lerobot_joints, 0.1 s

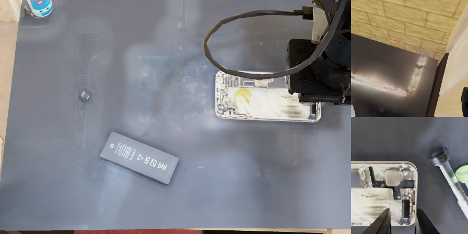R joints -9 88 50 -51 -1 12, 238 -267 30, 0 1 -100, -36 -93 -1, 23. L joints 18 52 64 -49 14 9, 273 279 292, 81 1 -59, 3 -100 2, 98. Camera 32 -5 700, 33 -12 -94, -32 -95 1
{"right_j1.pos": -9.0, "right_j2.pos": 88.5, "right_j3.pos": 49.5, "right_j4.pos": -51.0, "right_j5.pos": -0.6, "right_j6.pos": 12.3, "right_grip.pos": 23, "left_j1.pos": 18.4, "left_j2.pos": 52.1, "left_j3.pos": 64.0, "left_j4.pos": -49.0, "left_j5.pos": 14.3, "left_j6.pos": 9.2, "left_grip.pos": 100}

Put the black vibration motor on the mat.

{"right_j1.pos": -9.3, "right_j2.pos": 88.9, "right_j3.pos": 48.4, "right_j4.pos": -49.9, "right_j5.pos": -1.5, "right_j6.pos": 12.1, "right_grip.pos": 23, "left_j1.pos": 18.4, "left_j2.pos": 52.1, "left_j3.pos": 64.0, "left_j4.pos": -49.0, "left_j5.pos": 14.3, "left_j6.pos": 9.2, "left_grip.pos": 100}
